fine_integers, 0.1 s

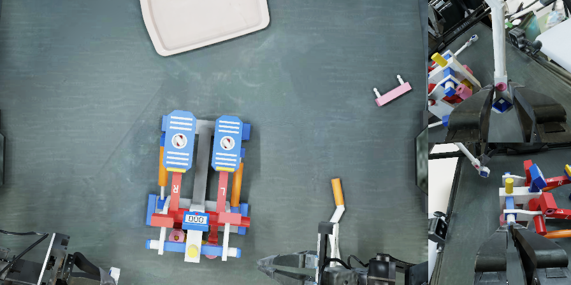R -160 -83 141, 6 93 -35, 100 -8 -4, 0. L -206 167 93, -30 -92 -24, -82 38 -43, 15. Camera 3 6 871, 3 -2 -100, 0 -100 2
-16039,-8272,14087,-15441,-13926,-10297,0,-20630,16722,9260,7634,-18351,11784,1465

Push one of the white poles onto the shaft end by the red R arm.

-15314,-9306,11157,-15597,-13784,-10828,0,-17857,15616,10117,7277,-17976,14170,0
